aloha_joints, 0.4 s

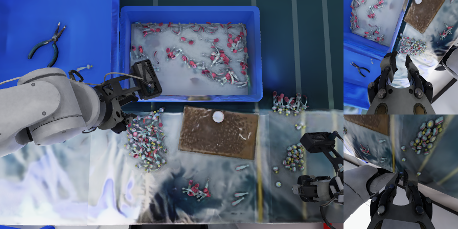R joints -86 12 51 -125 21 6 37, 196 -290 74, -2 42 -91, 10 -90 -42, 10. L joints 2 -39 6 -116 13 -2 -55, 362 95 161, 15 -35 -92, -92 -39 0, 20. Camera 236 2 898, 16 0 -99, 1 -100 0
[0.044, -0.686, 0.107, -2.022, 0.229, -0.027, -0.966, 0.17, -1.506, 0.205, 0.883, -2.189, 0.366, 0.111, 0.640, 0.08]

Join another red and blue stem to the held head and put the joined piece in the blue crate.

[0.085, -0.831, 0.137, -2.093, 0.258, 0.215, -1.008, 0.17, -1.474, 0.169, 0.855, -1.902, 0.568, -0.310, 0.783, 0.00]
